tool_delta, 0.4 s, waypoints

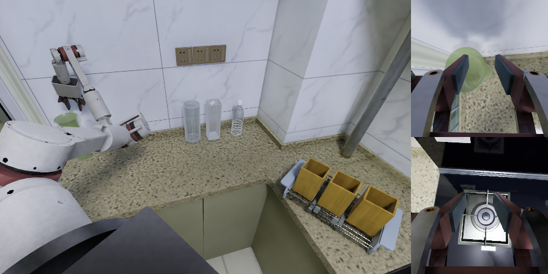R 778 492 68, 53 83 18, 32 0 -95, 40. L -613 446 816, -36 84 41, 93 28 24, 39. Base. Head 41 37. Camera 728, 0 60 80, 100 0 0

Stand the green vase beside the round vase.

R500500500500500500501 L468507560500500500502 B500500500 E500500
